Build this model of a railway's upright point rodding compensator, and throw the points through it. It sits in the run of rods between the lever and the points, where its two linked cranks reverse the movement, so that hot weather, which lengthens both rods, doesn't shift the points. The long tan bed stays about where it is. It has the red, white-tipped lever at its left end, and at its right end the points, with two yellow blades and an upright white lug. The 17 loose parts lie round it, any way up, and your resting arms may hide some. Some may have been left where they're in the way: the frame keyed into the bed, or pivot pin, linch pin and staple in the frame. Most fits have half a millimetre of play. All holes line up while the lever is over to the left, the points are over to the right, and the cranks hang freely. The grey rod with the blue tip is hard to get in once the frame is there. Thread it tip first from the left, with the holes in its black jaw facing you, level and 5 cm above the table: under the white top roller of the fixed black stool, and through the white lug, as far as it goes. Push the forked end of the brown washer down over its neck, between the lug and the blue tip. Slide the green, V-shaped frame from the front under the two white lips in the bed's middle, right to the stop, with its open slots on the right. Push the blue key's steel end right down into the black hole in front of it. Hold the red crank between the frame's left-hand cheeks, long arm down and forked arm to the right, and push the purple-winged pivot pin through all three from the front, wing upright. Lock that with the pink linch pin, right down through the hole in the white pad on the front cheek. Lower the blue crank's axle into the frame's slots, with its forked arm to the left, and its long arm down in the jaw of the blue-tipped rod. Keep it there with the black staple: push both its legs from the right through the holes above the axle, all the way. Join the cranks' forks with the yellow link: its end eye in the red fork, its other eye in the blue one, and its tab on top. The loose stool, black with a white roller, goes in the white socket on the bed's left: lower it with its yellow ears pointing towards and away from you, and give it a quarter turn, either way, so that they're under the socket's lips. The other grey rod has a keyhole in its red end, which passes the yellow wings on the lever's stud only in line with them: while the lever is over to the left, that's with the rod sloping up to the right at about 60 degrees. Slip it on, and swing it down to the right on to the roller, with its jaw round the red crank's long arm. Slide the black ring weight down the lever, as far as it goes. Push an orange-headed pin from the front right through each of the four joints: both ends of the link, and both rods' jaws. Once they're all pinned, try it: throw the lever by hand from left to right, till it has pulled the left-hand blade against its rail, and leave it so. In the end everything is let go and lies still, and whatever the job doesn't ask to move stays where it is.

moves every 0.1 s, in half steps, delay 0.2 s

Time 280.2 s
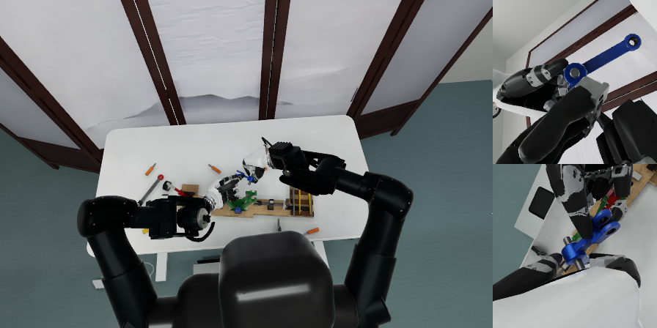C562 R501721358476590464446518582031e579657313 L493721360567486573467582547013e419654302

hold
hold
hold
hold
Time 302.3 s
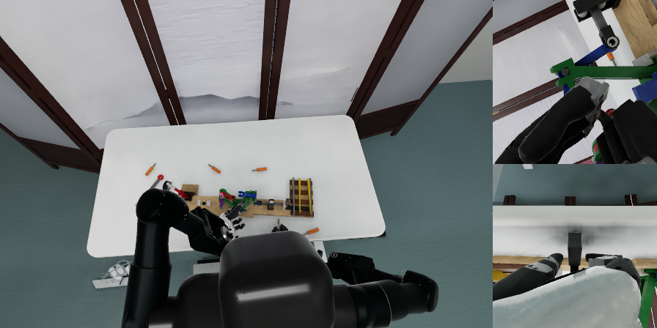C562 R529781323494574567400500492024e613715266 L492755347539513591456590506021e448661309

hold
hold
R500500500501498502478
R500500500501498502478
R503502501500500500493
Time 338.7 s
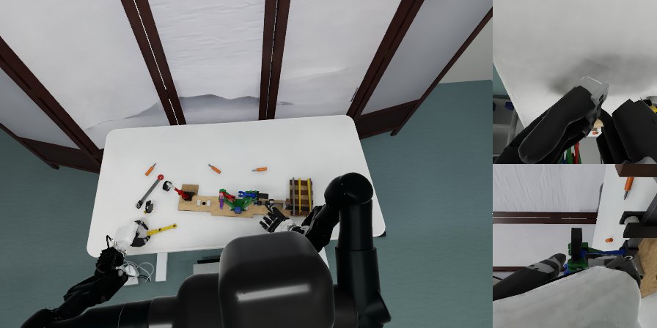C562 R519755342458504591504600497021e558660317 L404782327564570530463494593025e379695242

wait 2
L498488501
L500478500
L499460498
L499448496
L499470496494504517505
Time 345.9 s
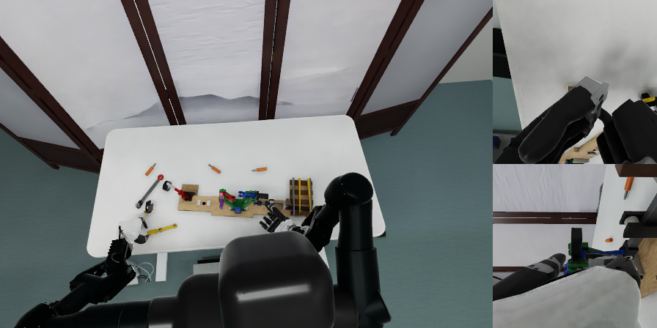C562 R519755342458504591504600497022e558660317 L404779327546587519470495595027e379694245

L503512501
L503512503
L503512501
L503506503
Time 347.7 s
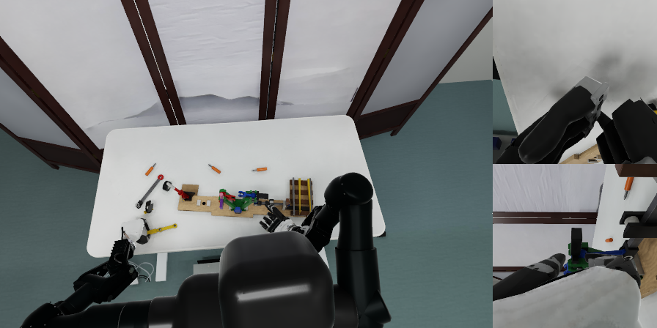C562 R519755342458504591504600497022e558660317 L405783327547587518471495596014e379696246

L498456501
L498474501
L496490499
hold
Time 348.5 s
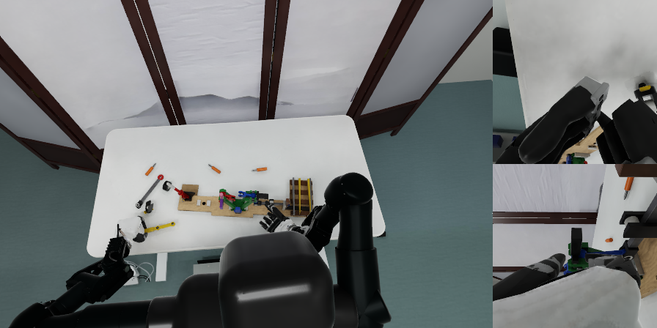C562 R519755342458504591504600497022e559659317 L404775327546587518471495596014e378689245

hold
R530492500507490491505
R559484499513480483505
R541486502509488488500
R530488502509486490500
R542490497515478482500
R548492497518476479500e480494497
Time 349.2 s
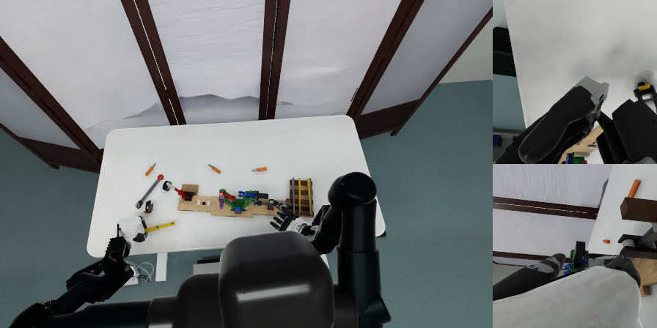C562 R529753342447503585514599506022e559656315 L405775327546587518471495596014e378690245

R539494496516474479500
R534500494516474479500
R532500495518474479500
R531506493516474479500e633496492
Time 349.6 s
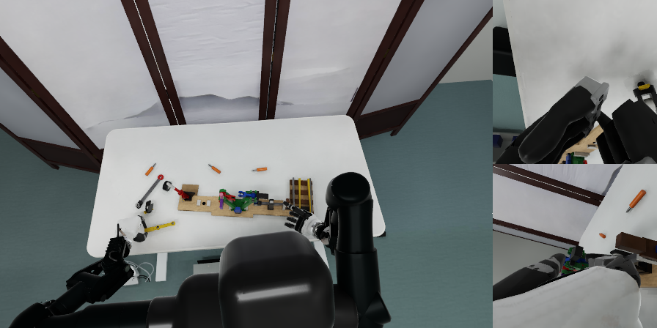C562 R538751343434502575525595520022e559655315 L405775327546587518471495596014e378690246

R530506493516474479500e709498472
R555496512524482478500e685504460
R558500513522486479500
R539506501517482481500
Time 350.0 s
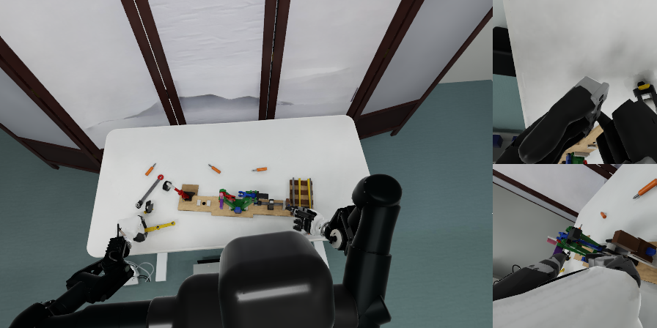C562 R541752340419506558533587537022e575656313 L405775327546587518472495596014e378690246

R529508498516478479500e544508482
R526512497518476479500e542510480
R526512497518478479500
R523514494516478479500
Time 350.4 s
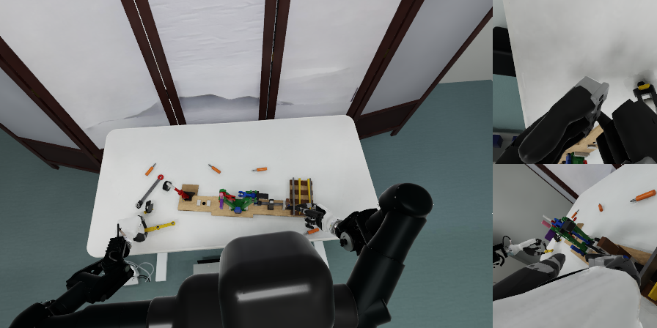C562 R548752341411512544538575555022e589657308 L405775327546587518472495596014e378690246

R519514493516476479500
R519516493516476479500
R519516493515476477500
R518518491517476477500e519512493
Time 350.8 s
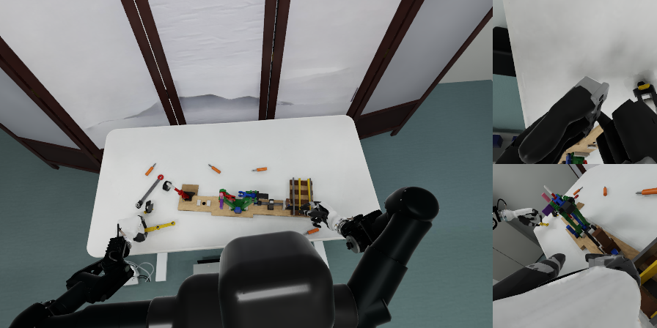C562 R551754340407521529536561571022e593659307 L405775327546587518472495596014e378690246

R514518493518476479500e519514493
R518520491516478479500
R516520490516476479500
R513520489515474477500
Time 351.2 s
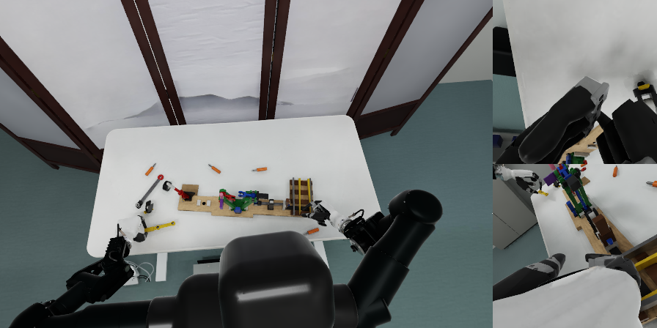C562 R553757339407534515530545584022e595661306 L405775327546587518472495596014e378690246

R515522488515474477500
R511520490516474479500e510512498
R515522488516474479500e510514498
R517522489516476479500
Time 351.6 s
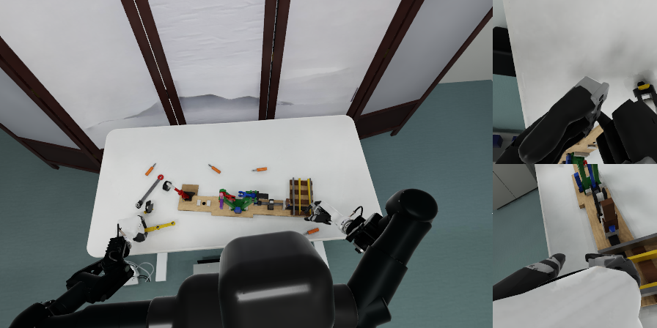C562 R555760337412548502518530593022e595663307 L405775327546587518472495596014e378690246

R519524487515476477500
R514522486515474477500
R517522487517474477500e602526418
R540522494522480473500e594528419
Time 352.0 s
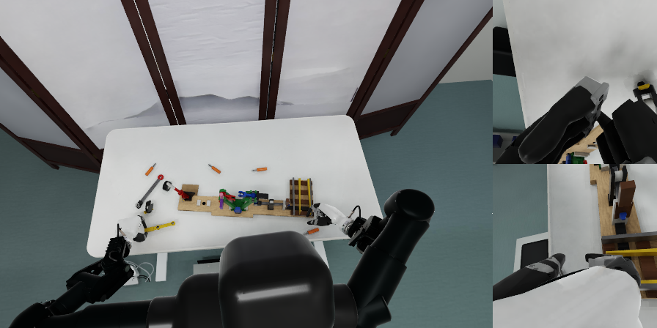C562 R555764333422561488499517598022e598666305 L405775327546587518472495596014e378690246

R552528491523478470500e565526438
R549528488518480474500e540520458
R535524485512484481500
R521516488508488486500
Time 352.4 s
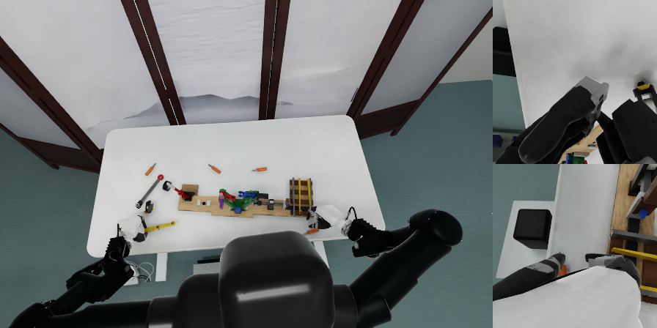C562 R558767332434574486484505599022e609669296 L405775327546587518472495596014e378690246

R515512494507492491500
R513510495505492492500
R516510492504494492500
R513508495504494494500e514508480
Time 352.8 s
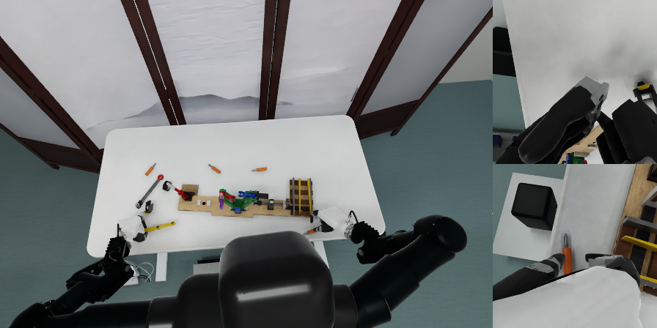C562 R562770330443581485475500597022e612671293 L405775327546587518472495596014e378690246

R513508495506494493500e517510477
R521514488503494490500
R512508493
R506502498
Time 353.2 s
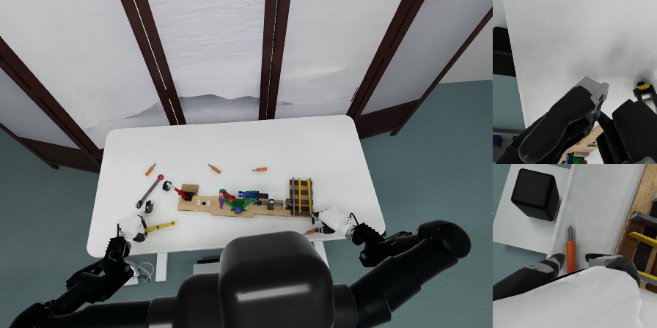C562 R564771328449585485468497595023e614673291 L405775327546587518472495596014e378690246

hold
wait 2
R500512500500502500500
R500522500
R497526497
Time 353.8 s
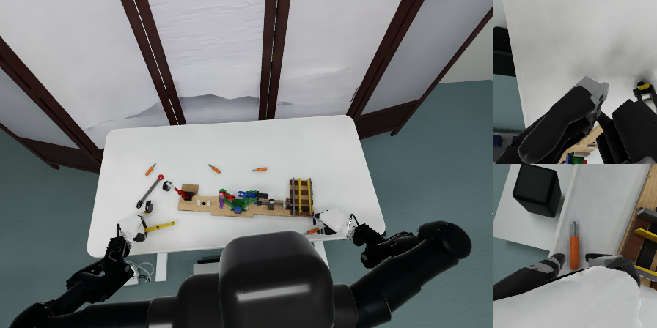C562 R565772328450585485468497595023e614673290 L405775327546587518472495596014e378690246

R499524496e509528490
R501522496e512526485
R511524490
R506518493
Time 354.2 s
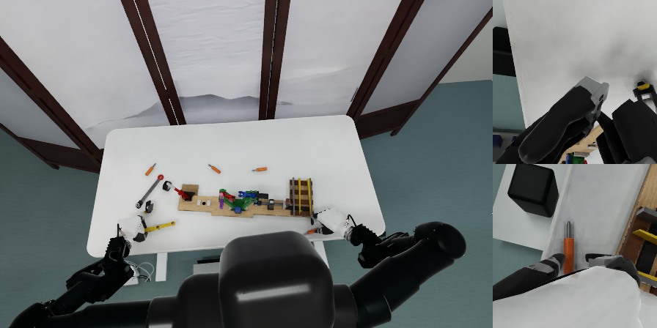C562 R563776329449585486468496595023e614677291 L405775327546587518472495596014e378690246

R499514498
R496514499e508520486
R496514499e512522481
R510518488
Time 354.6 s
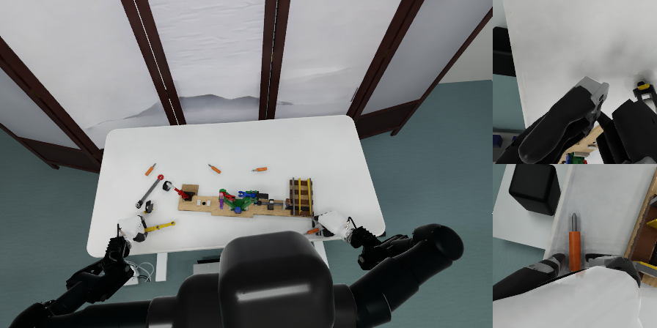C562 R564779329449585486468497595023e614680290 L405775327546587518472495596014e378690246

R507508491
hold
hold
hold
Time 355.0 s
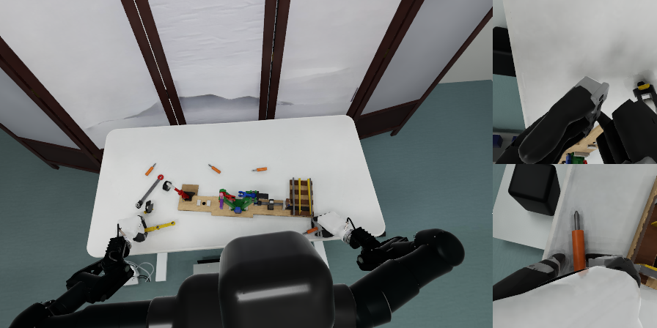C562 R564781328450585485469498595023e616683288 L405775327546587518472495596014e378690246

R498500501501502502474
R498500501501502502474
R500500500500500500493
R500500500500500500493
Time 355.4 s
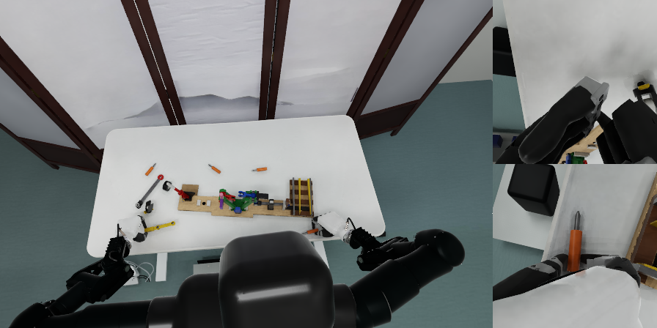C562 R564781328449585486469497595012e616683288 L405775327546587518472495596014e378690246

R500500500500500500493
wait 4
R500482500
R500466500
R503456503
R504456505e518470462
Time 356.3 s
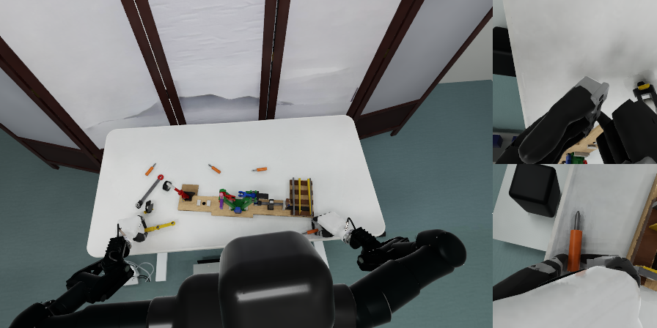C562 R564778328449585485469498595012e617681286 L405775327546587518472495596014e378690246

R504472505e512484470
R511496494
R505502496
hold
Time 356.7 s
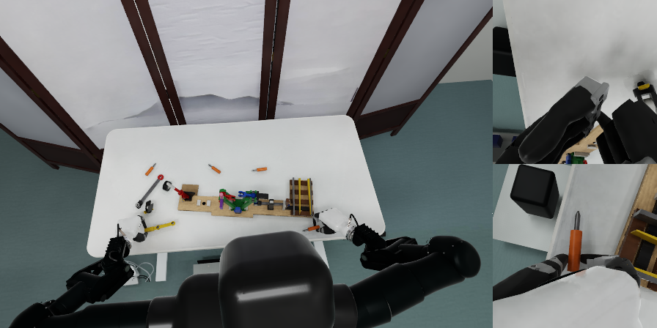C562 R564772328449585486469497595012e619677282 L405775327546587518472495596014e378689246

hold
L522474509501514504491
L545446518503530509491
L559438527507538512491
L565448527509538512491
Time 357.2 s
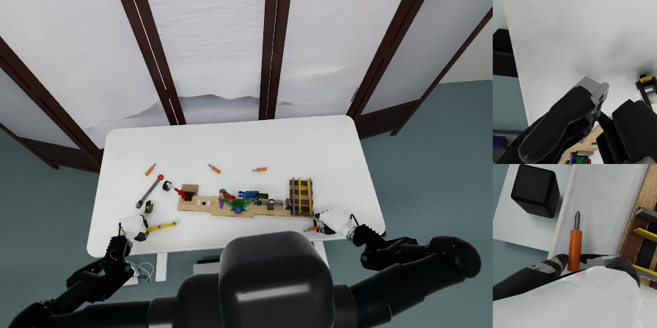C562 R564772328449585486469497595012e619677282 L408772328546588515478494597014e378689246

L567456526510534509491
L567462525509532507491
L552472519507524506491
L552472519508522505491
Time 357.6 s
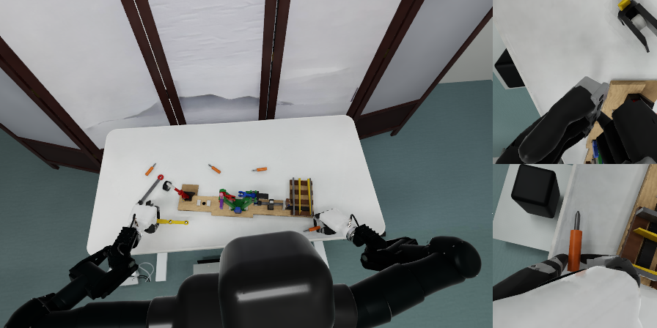C562 R564772328449585486469497595012e619677282 L420762332541591508505489599014e378688249

L561470520511528507491
L553476517508524505491
L553476517509522507491
L562472518510528511491
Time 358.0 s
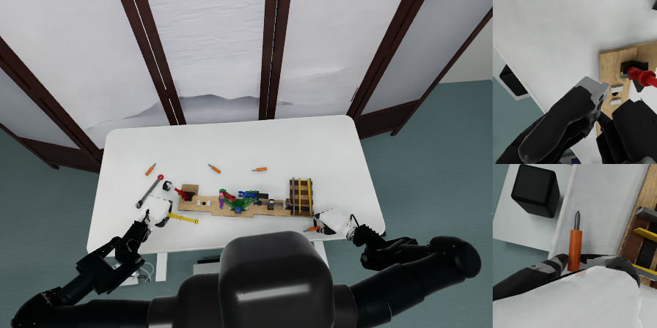C562 R564772328449585486469497595012e619677282 L431757336537593507523483596014e378692252

L552474513508522505491
L550474516511522507491
L559474515513528512491
L551478511509520507491
